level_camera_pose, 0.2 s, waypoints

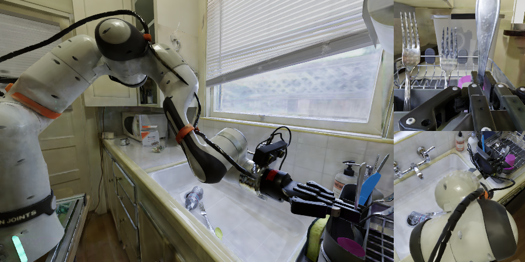R 291 205 261, 65 -2 -76, -76 0 -65, 8. Camera 566, 0 18 98, 100 0 0
R573551315565498424424500435008

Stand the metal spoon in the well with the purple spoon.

R573551315566497425425500434042
